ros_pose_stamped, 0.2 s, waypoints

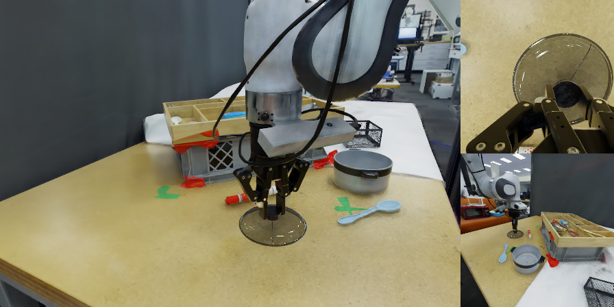R 550 191 32, 0 0 -100, 49 87 0, 31. Camera 311 581 312, 61 -71 -35, -77 -64 -4
pose: {position: {x: 0.5503, y: 0.1914, z: 0.0320}, orientation: {x: -0.254, y: -0.967, z: 0.002, w: 0.001}}
gripper: {position: 0.0311}

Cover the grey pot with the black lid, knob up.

pose: {position: {x: 0.5481, y: 0.1865, z: 0.0418}, orientation: {x: -0.256, y: -0.967, z: 0.000, w: 0.002}}
gripper: {position: 0.0002}
